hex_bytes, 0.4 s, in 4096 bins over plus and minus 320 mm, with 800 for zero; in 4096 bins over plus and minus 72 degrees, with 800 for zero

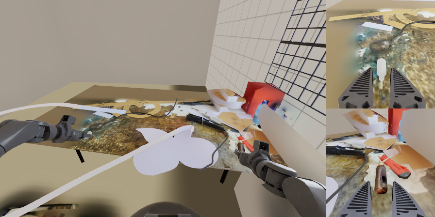R 441 576 501, 25 57 78, 93 8 -36, 61. L -485 575 634, 5 71 70, 100 0 -7, 50. Base. Camera 599, 0 50 86, 100 -1 0

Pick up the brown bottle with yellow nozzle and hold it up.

80D7F28078088018019A8808806804806809803892800800800
